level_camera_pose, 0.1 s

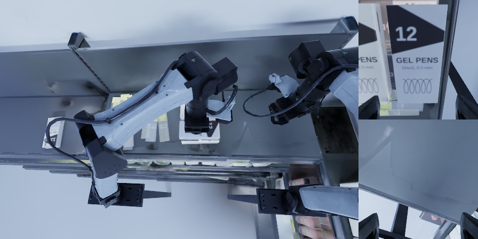R 279 545 230, -1 100 0, 92 0 38, 72. L 1 532 217, -2 100 -1, -3 -1 -100, 70. Camera 710, -9 92 39, 99 10 0
R570636307499600500592500538072 L500633304498600499497499400070

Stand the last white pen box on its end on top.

R570636308499600500592501538073 L487633306502600501514501401070
